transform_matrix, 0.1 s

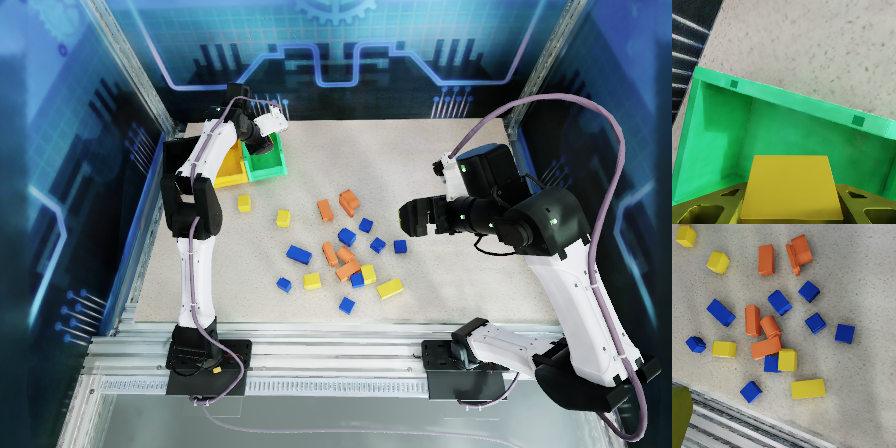R 194 -181 356, 50 37 -78, 31 -92 -24, 93. L 588 212 127, 51 -20 -84, -80 -46 -38, 31. Camera -159 -27 943, 49 3 -87, 1 -100 -3
right matrix: 0.807 0.314 0.500 0.194 0.126 -0.919 0.373 -0.181 0.577 -0.238 -0.782 0.356; gripper: 0.093
left matrix: 0.310 -0.805 0.506 0.588 -0.867 -0.458 -0.198 0.212 0.391 -0.378 -0.839 0.127; gripper: 0.031

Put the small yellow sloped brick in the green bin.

right matrix: 0.807 0.313 0.500 0.194 0.125 -0.919 0.373 -0.181 0.577 -0.239 -0.781 0.356
left matrix: 0.198 -0.820 0.537 0.606 -0.905 -0.363 -0.221 0.208 0.376 -0.443 -0.814 0.120; gripper: 0.014
